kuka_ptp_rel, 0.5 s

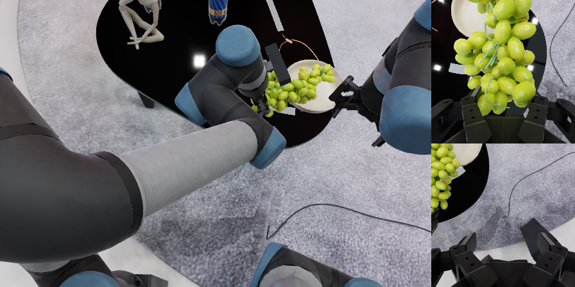R joints -204 -117 116 -90 -90 18, 328 -245 321, 1 -1 -100, -66 -75 0, 85. L joints -226 -77 115 -150 -92 26, 499 -85 157, 22 -29 -93, -94 -32 -13, 55. Camera 21 37 882, 43 -1 -90, 2 -100 2

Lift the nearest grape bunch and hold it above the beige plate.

R: PTP_REL {A1 0.86, A2 2.50, A3 -1.17, A4 -0.75, A5 0.14, A6 2.98}
L: PTP_REL {A1 0.01, A2 -0.07, A3 0.06, A4 0.00, A5 0.00, A6 0.00}
L: GRIP(15.4)
